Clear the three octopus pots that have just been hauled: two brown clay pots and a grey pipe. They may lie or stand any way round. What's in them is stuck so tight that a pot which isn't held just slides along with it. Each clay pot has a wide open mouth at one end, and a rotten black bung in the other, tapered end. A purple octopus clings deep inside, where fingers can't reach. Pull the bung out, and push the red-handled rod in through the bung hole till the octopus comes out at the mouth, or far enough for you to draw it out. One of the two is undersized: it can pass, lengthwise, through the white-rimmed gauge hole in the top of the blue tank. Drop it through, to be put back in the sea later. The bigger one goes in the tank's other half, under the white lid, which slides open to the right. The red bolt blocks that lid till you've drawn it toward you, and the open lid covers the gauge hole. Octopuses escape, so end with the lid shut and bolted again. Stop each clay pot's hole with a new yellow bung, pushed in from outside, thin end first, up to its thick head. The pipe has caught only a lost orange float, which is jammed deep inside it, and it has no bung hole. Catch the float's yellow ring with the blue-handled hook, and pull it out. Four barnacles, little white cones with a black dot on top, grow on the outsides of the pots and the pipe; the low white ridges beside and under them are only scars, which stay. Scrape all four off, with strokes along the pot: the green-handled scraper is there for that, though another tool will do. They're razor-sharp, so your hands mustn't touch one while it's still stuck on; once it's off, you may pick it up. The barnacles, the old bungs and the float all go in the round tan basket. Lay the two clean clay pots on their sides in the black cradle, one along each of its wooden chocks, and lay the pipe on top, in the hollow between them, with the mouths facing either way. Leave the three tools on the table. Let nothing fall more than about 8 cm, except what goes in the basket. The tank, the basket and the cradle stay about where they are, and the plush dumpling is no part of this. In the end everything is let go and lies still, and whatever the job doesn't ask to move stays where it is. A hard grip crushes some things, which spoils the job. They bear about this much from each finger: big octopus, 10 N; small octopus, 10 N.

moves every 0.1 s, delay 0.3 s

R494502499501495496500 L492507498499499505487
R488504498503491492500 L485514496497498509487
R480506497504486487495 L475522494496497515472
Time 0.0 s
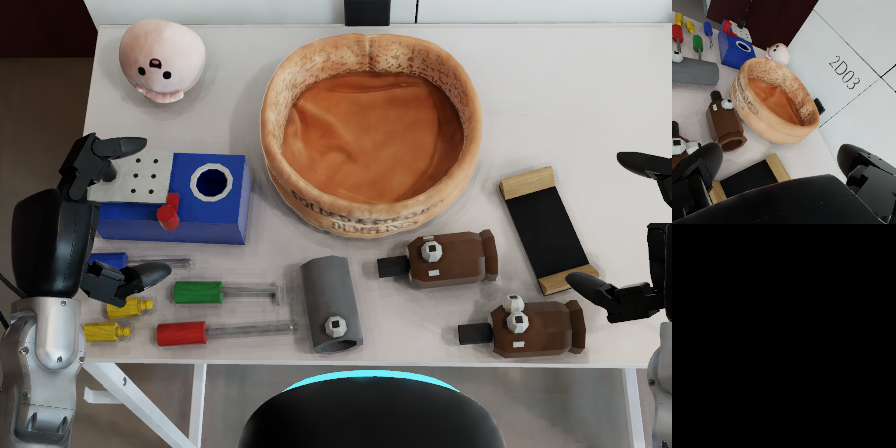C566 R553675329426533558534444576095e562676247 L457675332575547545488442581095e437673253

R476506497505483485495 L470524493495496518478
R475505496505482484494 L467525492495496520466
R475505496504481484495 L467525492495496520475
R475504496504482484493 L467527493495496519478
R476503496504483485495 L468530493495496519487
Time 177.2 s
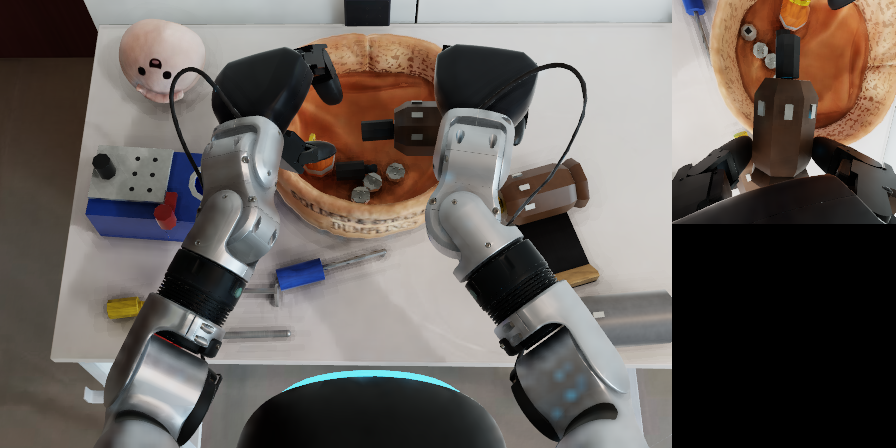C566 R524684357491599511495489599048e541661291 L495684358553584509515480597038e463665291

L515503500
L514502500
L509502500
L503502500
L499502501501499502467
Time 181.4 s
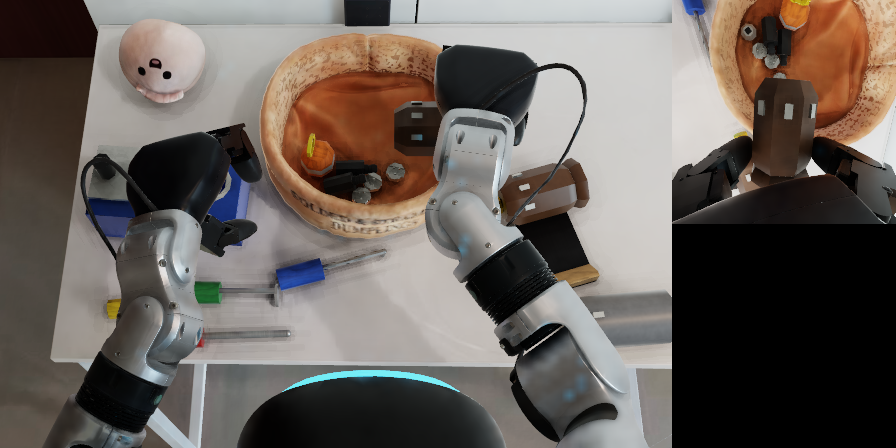C566 R524684357491599511495489599048e541661291 L475688338546588512511481598036e446674272

L475513469502497503500
L476512470503497503500
L478511472503498503500
L481510476502498502500e489492470
L484507481e491491476
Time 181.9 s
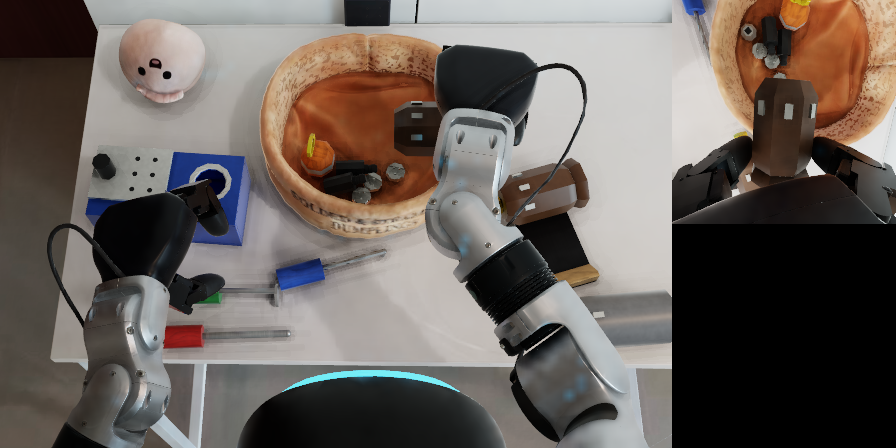C566 R524684357491599511495489599048e541661291 L467693326543589515509480597036e441675258

L486507484
L488507487501498501500
L489507489
L490506490
L490506491
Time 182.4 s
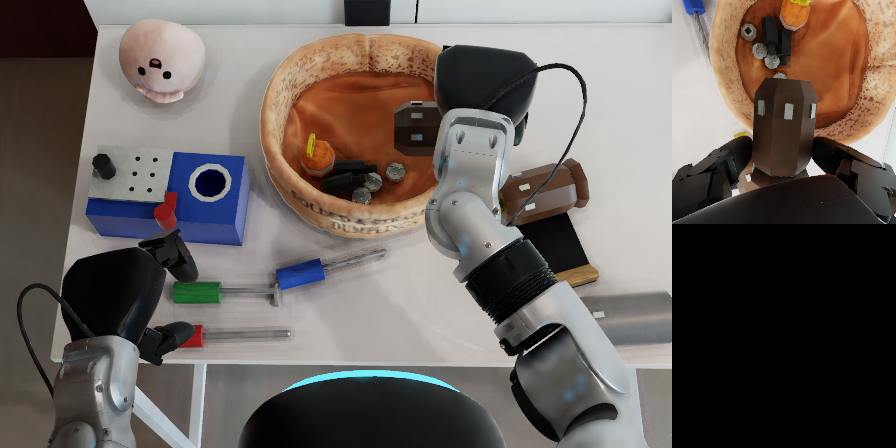C566 R524684357491599511495489599048e541661291 L460697317541590517508478597036e437672247

L490506491
L491506492
L491506491499498502500
L492506492
L493505494
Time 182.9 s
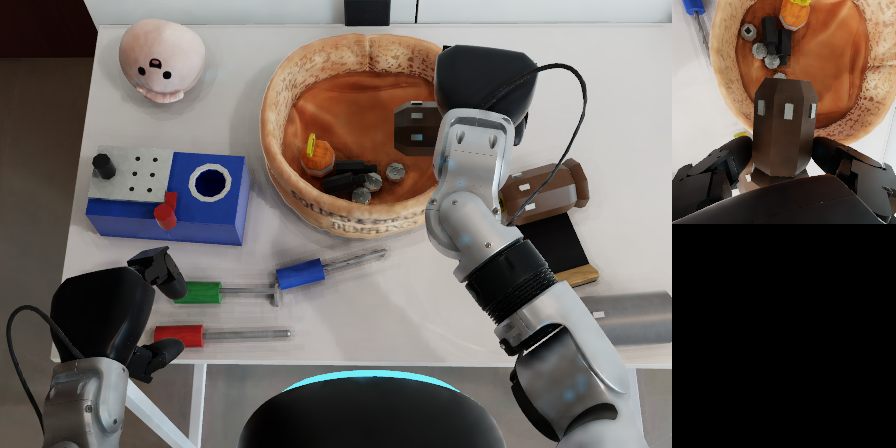C566 R524684357491599511495489599048e541661291 L458699314540590519507476597036e436671243

L494502497
L494502497
L494503497
L495503497
L496502497
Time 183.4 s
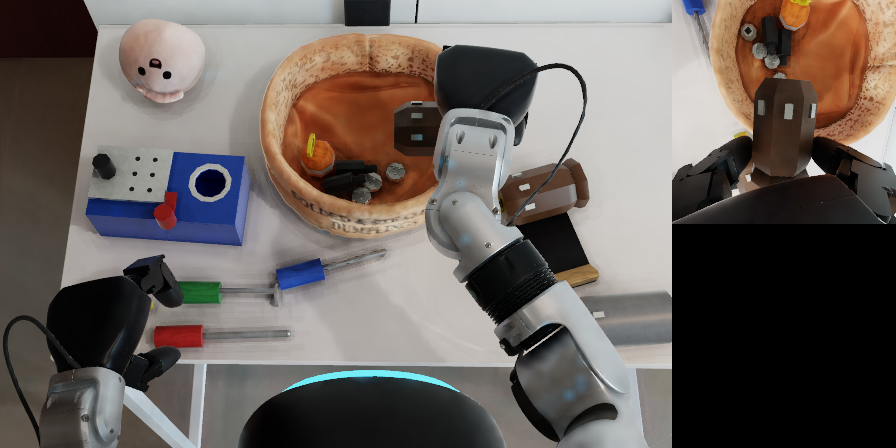C566 R524684357491599511495489599048e541661291 L457700313540590519507476597036e436671241

L497501498
L498501499
hold
hold
L501511501
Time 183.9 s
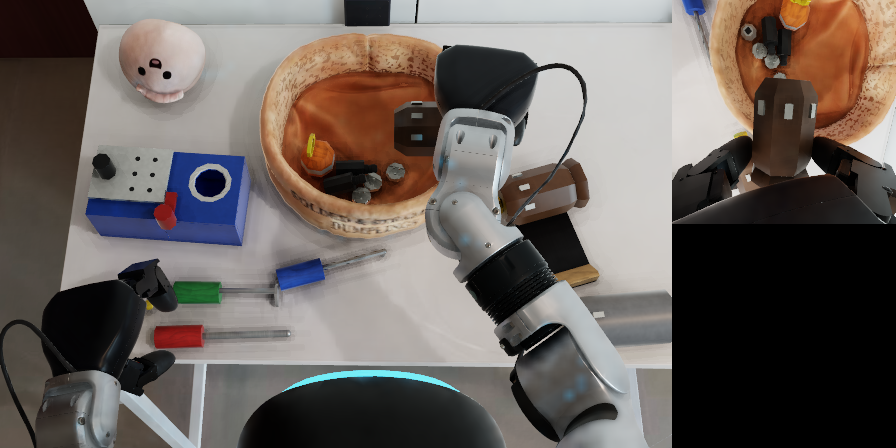C566 R524684357491599511495489599048e541661291 L455700312539590518506478597036e436670240

L503522502
L505529502
L506528501
L505518500
L504509500
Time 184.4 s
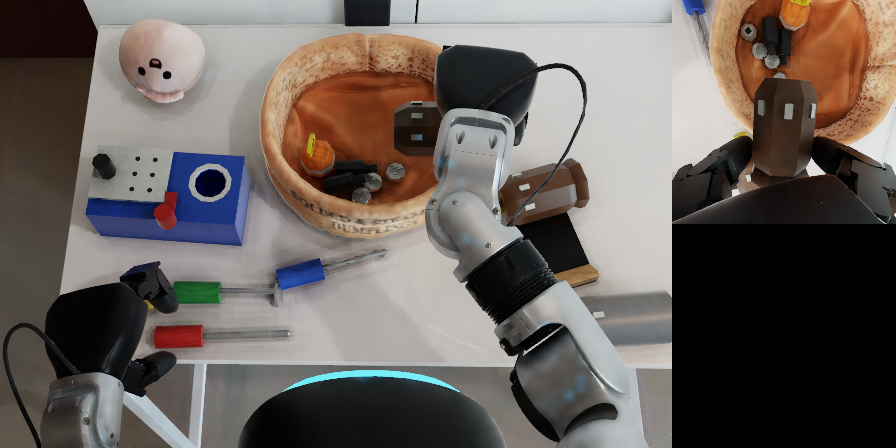C566 R524684357491599511495489599048e541661291 L455704312538590519505477597036e437671241

L503502500501501499475
L503500501501501499475
L503499502501500499480
L504498504502500499486
L504498504502500499488
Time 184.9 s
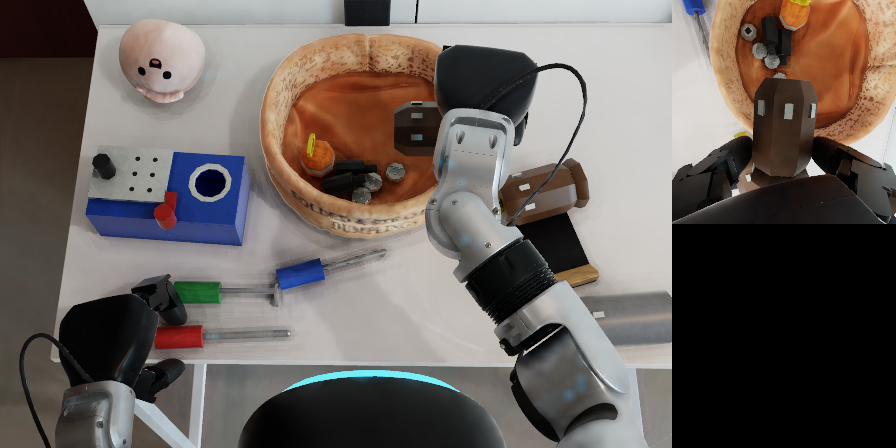C566 R524684357491599511495489599048e541661291 L456711312538591518506478597029e438673242

L504498504502500498489
L504498504502500499489
L504498504
L504498504
L504498504
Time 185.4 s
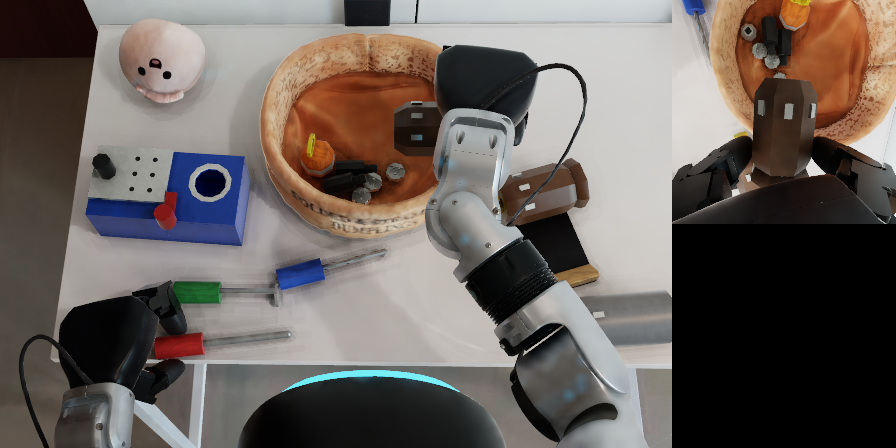C566 R524684357491599511495489599048e541661291 L456711312538591518506479597024e438672241

L504498504
R498491489497498502490 L502486503
R497483477494497503490 L500473502
R493481466492495504490 L506462508504499501490
R489486461491494506490 L512462512505498503490
R489491464492495506490 L514468514505498504490
R491503469493496505490 L520474517505498505490
R492513474494497504490 L523479519504498504490
